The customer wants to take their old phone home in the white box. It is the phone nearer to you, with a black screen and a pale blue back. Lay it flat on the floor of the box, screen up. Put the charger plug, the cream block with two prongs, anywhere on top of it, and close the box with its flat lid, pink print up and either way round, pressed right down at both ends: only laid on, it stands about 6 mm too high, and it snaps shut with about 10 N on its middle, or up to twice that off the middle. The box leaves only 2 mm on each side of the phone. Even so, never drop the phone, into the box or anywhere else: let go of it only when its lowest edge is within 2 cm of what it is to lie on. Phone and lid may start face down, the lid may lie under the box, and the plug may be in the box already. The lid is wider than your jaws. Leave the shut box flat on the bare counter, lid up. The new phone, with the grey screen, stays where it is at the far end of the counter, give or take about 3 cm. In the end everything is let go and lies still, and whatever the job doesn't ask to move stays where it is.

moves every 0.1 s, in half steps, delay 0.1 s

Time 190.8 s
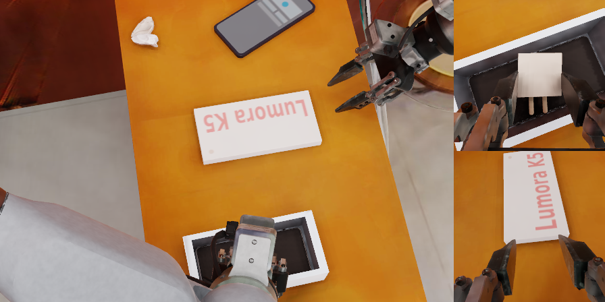C565 R539719371431571486481500598045e617614312 L508724313508586551599500484040e427615297

L501516498
L501516498
L500514500
L502510501
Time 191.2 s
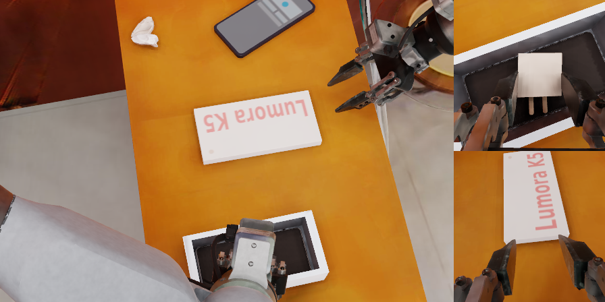C565 R539719371431571486481500598045e617614312 L508726313508586551599500484040e427617297

L503504499
hold
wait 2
L503502499500500500514
L500500500500500500508
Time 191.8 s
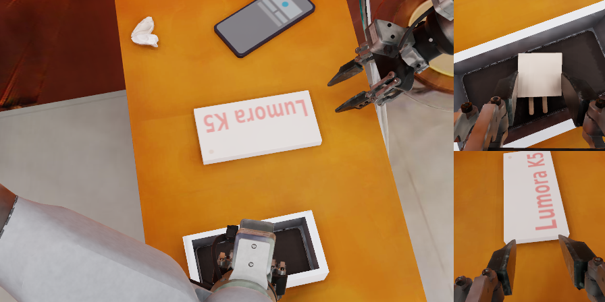C565 R539719371431571486481500598045e617614312 L508727313508586551599500484040e428618298

L500500500500500500506
hold
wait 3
L499476502
L500452500
